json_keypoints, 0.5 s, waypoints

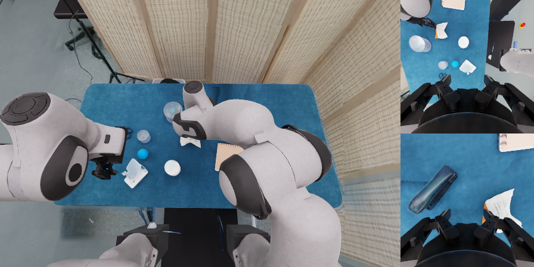R 589 4 22, 0 0 -100, -97 25 0, 85. L 326 249 325, 0 1 -100, -100 2 0, 85. Camera 186 -26 892, 37 1 -93, 0 -100 -1
{"right": {"points": [588.9, 4.1, 141.7, 639.9, -8.6, 21.8, 538.2, 17.3, 21.7]}, "left": {"points": [326.1, 247.7, 445.5, 273.8, 249.8, 325.4, 378.7, 247.9, 325.6]}}

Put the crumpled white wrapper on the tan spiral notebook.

{"right": {"points": [549.6, 10.7, 186.7, 600.3, -3.4, 66.8, 498.8, 23.4, 66.7]}}
